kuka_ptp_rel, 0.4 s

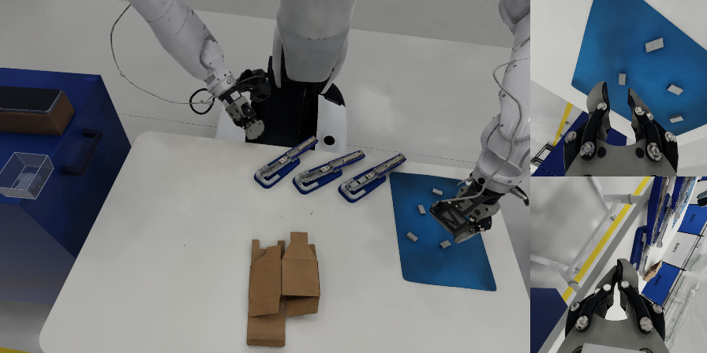R joints 5 -53 -74 -109 -111 35 33, 274 -143 31, 48 61 -63, 38 50 78, 0. L joints 13 -51 -3 -54 43 -34 -39, 554 329 57, 27 -9 -96, -86 -48 -20, 27. Camera 926 -90 729, -59 -2 -81, -7 100 3

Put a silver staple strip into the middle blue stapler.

L: PTP_REL {A1 0.57, A2 -1.51, A3 0.51, A4 2.89, A5 1.14, A6 -0.30, A7 2.10}
L: GRIP(27.3)
